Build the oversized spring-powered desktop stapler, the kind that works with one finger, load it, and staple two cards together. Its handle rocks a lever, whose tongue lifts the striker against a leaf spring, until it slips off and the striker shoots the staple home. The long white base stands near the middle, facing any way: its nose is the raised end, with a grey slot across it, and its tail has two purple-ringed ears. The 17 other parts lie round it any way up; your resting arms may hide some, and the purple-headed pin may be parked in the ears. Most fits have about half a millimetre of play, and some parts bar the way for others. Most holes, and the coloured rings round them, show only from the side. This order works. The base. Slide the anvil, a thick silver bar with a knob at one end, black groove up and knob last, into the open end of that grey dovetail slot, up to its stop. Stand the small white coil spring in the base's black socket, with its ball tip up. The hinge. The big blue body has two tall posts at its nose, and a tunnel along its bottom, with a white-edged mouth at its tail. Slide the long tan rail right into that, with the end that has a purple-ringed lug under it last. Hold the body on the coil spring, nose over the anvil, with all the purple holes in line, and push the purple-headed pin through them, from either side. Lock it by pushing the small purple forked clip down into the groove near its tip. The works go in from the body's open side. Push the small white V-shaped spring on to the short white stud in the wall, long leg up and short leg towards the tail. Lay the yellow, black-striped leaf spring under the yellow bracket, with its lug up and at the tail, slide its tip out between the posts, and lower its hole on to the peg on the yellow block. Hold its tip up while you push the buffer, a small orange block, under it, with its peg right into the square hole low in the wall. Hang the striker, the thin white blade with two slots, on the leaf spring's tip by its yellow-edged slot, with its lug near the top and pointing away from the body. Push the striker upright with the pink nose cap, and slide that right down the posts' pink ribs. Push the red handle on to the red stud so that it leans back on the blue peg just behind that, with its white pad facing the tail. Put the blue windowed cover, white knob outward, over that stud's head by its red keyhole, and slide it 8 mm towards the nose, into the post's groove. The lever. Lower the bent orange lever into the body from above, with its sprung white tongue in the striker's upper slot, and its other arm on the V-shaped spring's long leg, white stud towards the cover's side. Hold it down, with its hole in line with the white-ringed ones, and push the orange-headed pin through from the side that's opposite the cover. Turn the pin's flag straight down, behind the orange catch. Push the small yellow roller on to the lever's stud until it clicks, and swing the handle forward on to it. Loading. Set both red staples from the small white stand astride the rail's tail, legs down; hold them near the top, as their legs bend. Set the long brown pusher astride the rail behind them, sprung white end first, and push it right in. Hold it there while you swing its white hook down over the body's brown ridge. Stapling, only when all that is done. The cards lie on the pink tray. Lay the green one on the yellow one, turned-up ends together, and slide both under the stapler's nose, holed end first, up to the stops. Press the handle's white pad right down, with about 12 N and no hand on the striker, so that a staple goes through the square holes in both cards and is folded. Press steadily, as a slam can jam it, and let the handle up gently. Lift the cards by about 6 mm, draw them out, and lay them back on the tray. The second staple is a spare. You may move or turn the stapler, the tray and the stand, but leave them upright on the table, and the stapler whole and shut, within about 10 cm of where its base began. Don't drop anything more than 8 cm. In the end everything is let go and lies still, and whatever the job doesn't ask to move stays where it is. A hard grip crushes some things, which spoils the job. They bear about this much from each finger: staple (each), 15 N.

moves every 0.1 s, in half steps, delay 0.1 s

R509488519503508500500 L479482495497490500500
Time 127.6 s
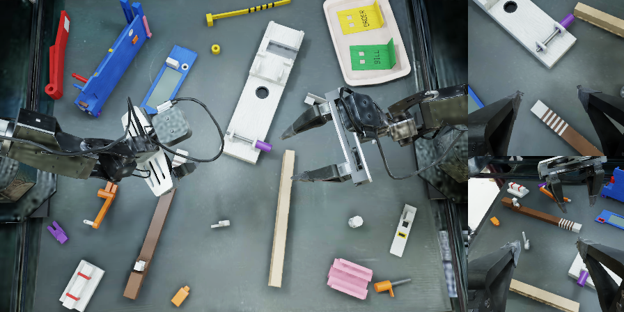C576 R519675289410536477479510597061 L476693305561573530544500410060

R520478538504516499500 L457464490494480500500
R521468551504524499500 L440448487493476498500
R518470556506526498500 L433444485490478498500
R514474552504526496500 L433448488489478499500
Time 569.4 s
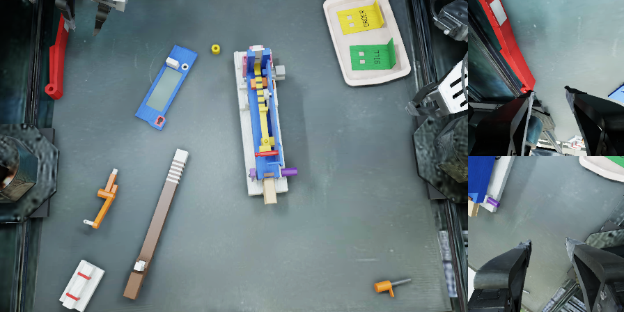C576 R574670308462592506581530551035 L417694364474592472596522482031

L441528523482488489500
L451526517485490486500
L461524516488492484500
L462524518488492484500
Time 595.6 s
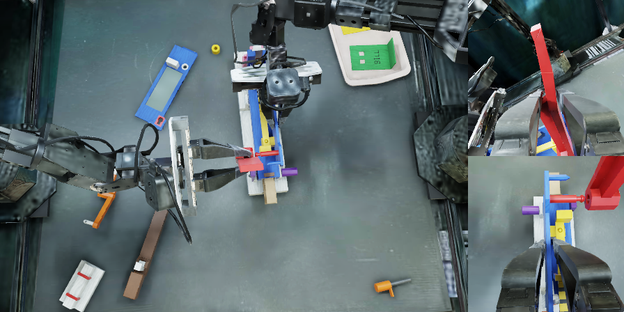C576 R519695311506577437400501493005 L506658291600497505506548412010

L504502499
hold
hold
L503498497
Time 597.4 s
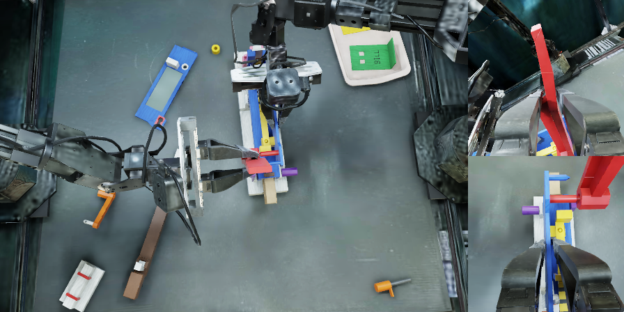C576 R519695311506577437400501493005 L509658291600498504505549413010

hold
hold
hold
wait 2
L507502502
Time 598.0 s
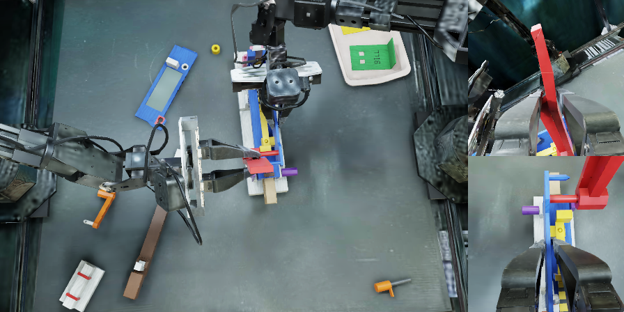C576 R519695311506577437400501493005 L509658291600498504504549413010

L513502499500500497491
L511500503
L513502502
L514504504
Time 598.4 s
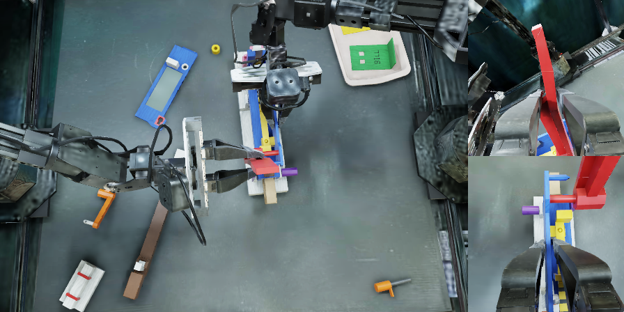C576 R519695311506577437400502493005 L511658291600497504505549413010

L512502505
L507502505
L504500504
L502502506
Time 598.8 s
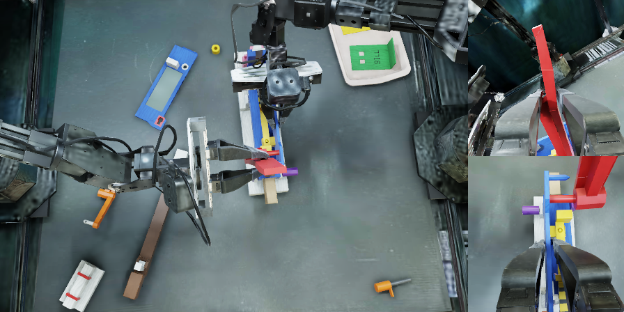C576 R519695311506577437400502492004 L512658291600496504505549413010

L502502506
L502502506
L501502504
L500502506
L501502504
L501502504
hold
L500502503
L500502503
L500504503
hold
L500504503
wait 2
L497502503499502499491
L497504503
L496504501499502496491
L494506500502502493491
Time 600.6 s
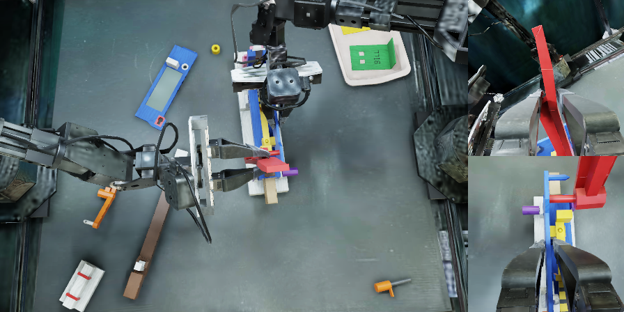C576 R519695311506577437400502492004 L513658291600495503505548412010

L493506498502504493491
L493506498502504493491
L493506498502504493491
L493506498502502493491
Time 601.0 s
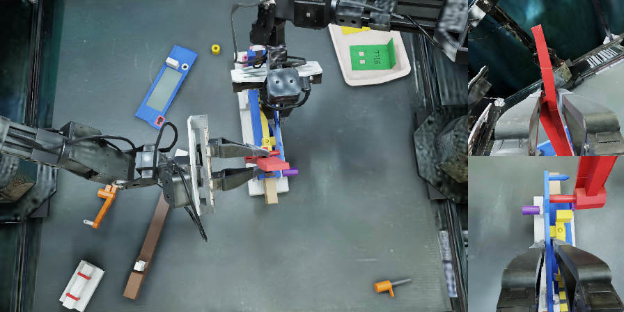C576 R519695311506577437400502492004 L513658291599490501506548412010

L494506500503502495491
L496508498503504495491
L496506498
L496506498
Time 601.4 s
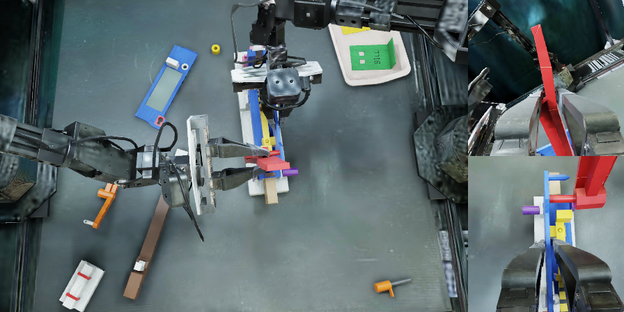C576 R519695311507577437400502492004 L513658291599486500507548413010

L496506498
L495506497
L494506500
L495506497
L495506497
L495506497
L495506497
L496508498
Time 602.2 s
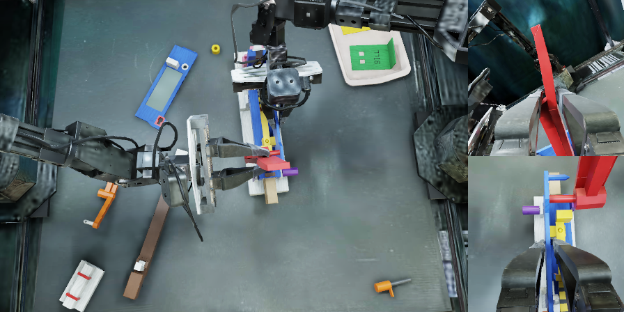C576 R519695311506577437400502492004 L513658291599485499507548413010

L497504500
L497504500
L497506497
L499504499
hold
hold
L499504499
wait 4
L494498500500500494491
L490498498502502490491
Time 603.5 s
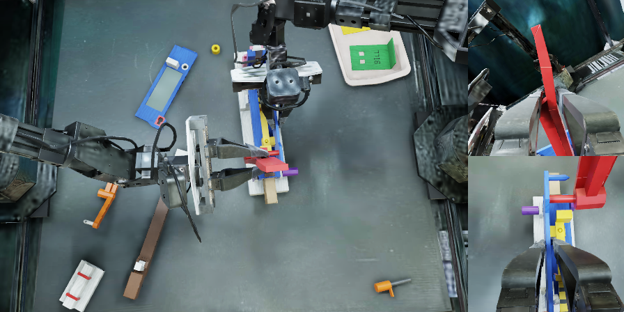C576 R519695311506577437400502493004 L512658291599485499507549413010

L487498498502504485491
L486496499502504485491
L492496500501504489491
L497498503
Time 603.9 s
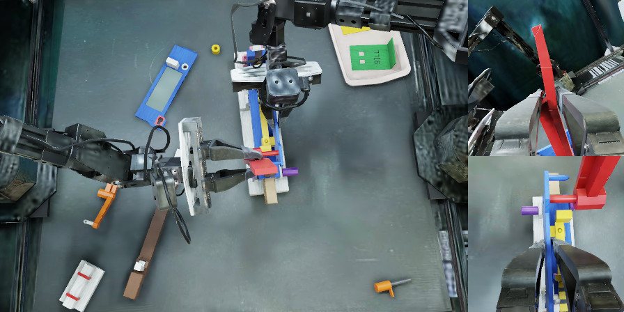C576 R519695311506577437400502493005 L509658290598479497508550414010

hold
hold
L503498503
hold
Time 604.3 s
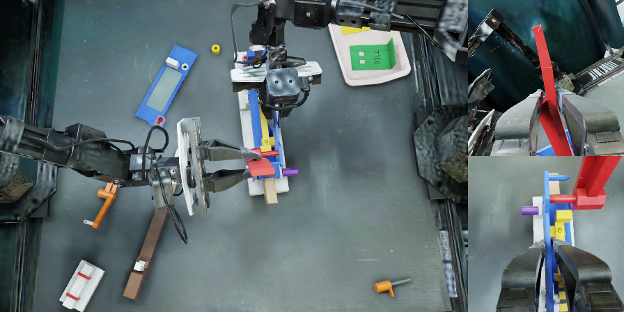C576 R519695311506577437400502493005 L509658290597478496508550414010

L503496503
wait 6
L501500501
L500502503499500499491
L503500503
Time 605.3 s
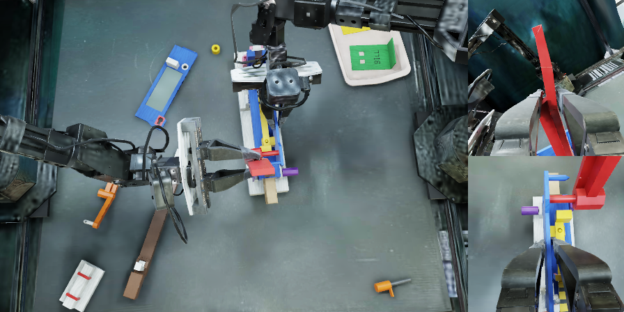C576 R519695311506577437400502493005 L509658290597477496508549413010

L503500503
L504502502
L507500502
L507502502
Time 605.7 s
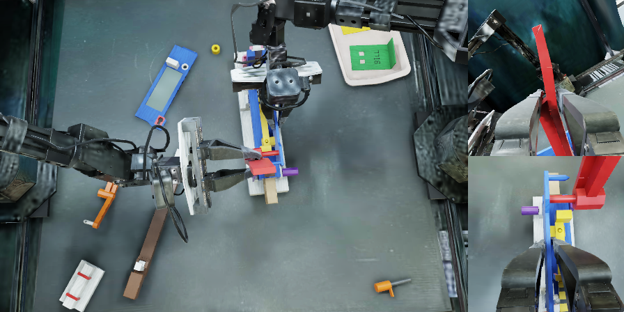C576 R519695311506577437400502493005 L510658290597476496508549413010

L507500502
L506502500
L504502502
hold
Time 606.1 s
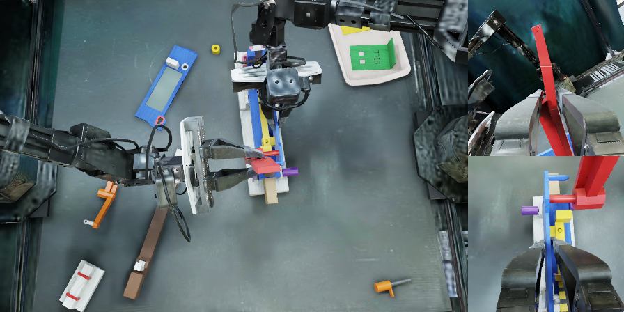C576 R519695311506577437400502493005 L510658291597476496509549413010

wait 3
L497498500500502497491
L494494500
L493494498502502496491
L492496497503502495491
